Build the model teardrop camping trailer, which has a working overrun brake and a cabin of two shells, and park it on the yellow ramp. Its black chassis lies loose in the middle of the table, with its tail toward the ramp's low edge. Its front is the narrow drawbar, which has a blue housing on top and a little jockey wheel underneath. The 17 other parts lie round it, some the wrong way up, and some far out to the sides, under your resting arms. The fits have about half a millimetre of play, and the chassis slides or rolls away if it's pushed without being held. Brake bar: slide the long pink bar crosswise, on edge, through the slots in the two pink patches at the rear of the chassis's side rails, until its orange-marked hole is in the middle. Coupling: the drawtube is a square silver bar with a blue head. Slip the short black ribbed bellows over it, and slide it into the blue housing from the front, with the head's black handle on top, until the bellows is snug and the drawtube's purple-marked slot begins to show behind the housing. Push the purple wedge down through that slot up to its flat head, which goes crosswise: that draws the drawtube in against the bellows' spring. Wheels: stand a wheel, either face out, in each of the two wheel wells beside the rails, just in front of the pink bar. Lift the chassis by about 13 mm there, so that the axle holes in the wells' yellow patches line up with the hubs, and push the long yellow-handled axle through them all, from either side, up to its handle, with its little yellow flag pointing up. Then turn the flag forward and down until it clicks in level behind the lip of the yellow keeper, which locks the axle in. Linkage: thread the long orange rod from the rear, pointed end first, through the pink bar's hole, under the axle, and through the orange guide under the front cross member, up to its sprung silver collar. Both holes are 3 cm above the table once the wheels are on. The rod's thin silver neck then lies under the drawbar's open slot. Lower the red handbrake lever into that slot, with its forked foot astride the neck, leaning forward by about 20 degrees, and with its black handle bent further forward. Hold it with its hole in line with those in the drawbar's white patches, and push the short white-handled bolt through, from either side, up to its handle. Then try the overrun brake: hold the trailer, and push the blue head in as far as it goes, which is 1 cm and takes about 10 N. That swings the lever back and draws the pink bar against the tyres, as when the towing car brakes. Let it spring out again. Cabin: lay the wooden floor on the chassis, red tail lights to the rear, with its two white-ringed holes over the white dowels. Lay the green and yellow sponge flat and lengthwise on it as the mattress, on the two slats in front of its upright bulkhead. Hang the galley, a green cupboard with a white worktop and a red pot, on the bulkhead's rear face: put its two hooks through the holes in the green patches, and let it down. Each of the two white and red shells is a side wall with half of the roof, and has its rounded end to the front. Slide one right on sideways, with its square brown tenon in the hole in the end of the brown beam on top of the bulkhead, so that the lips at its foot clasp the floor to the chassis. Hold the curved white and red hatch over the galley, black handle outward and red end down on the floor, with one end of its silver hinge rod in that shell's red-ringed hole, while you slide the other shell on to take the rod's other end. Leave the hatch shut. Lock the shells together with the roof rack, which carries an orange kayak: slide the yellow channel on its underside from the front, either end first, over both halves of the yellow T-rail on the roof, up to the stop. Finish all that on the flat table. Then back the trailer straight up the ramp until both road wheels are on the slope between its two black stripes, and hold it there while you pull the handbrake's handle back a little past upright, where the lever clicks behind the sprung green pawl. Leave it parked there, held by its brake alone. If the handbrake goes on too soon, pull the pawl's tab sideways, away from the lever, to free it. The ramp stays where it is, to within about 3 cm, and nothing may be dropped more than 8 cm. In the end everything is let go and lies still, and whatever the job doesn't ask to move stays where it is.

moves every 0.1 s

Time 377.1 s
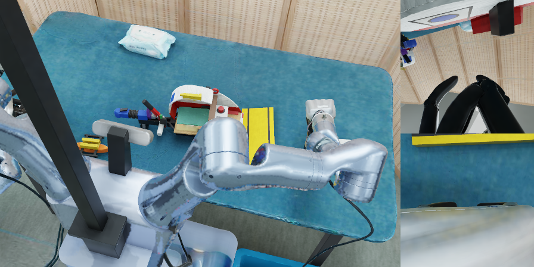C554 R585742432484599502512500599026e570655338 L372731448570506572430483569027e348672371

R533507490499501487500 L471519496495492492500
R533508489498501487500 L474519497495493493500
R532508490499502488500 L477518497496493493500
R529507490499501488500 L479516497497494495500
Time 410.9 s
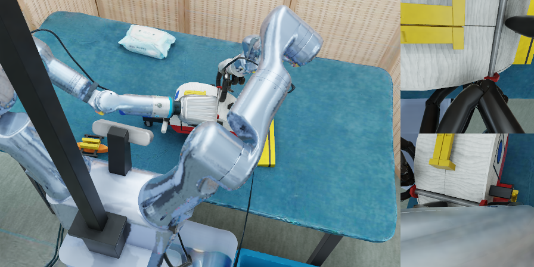C554 R515726453456582464491536593054e542619388 L505731426516599493598484491017e398662425

L499492501
L498488502
L497486502
L497482502
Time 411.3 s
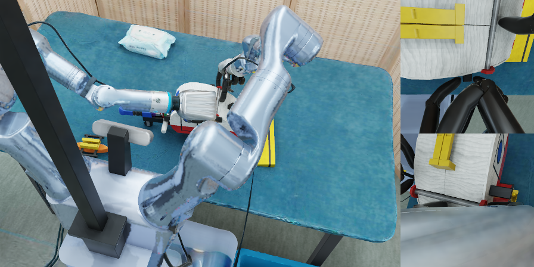C554 R515726453456582464491536593054e542619388 L504726426516598493598484491017e398657427

L497481502
L487485501503500501500
L476490500505500501500
L467497499505499501540e471499497
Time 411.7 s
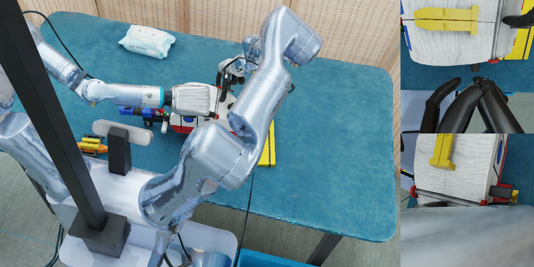C554 R515726453456582464491536593054e542619388 L498720426515599498598485490026e393652428

L464500500506499501540e467503494
L463503499506499501539
L462505500507500502522
L473504500505500501512
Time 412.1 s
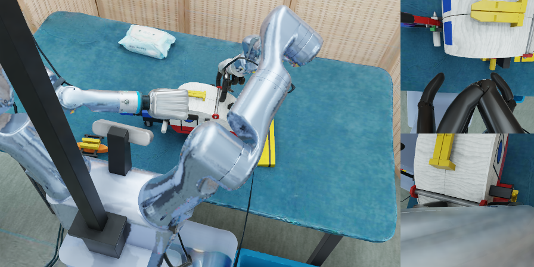C554 R515726453456582464491536593054e542619388 L484721425514599507599487489069e381653425

L473505500505499501505
L468506499506499501500
L469507499505500502500
L469507499505500502500
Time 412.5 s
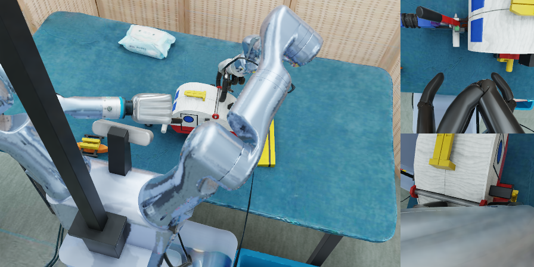C554 R515726453456582464491536593054e542619388 L473723425512598514599489488070e371654420

L466508498506500501500e467505478
L463511498506499501500e466505474
L463512499507499502500
L463513500507500502500
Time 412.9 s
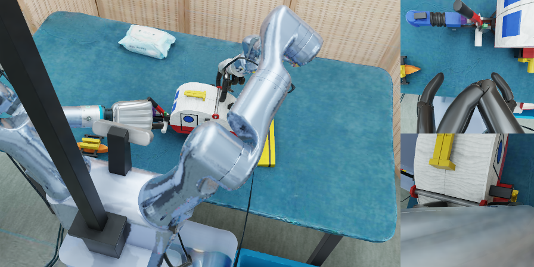C554 R515726453456582464491536593054e542619388 L459726424511597522599491488070e360655412

L463513499507500502500
L476508500505500502500
L477509499504500501500
L470511500506500501500
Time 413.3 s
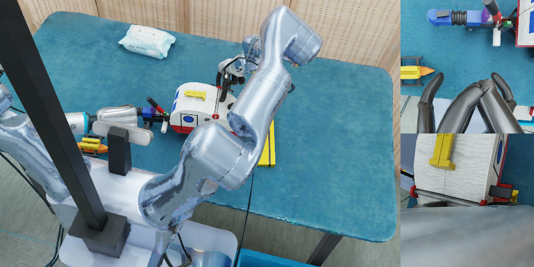C554 R515726453456582464491536593054e542619388 L448730423510595530599494487070e355654407

L462516499507499503500
L477509499504499501500
R500500502 L478510499504500501500
R500500504 L472512499506500501500
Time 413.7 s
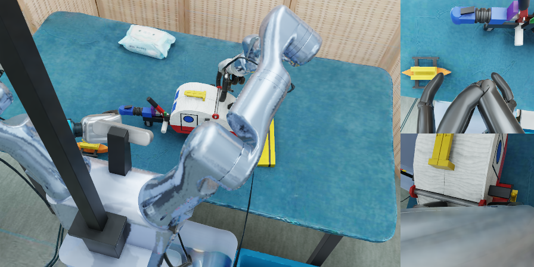C554 R515726453456582464491536593054e542619388 L437734423508593537599496487070e352655403

R501500505 L465517497506500502500
R500500503 L479510498504500501500
R500496502 L479512498504500501500
R500493501 L476514498505500500500
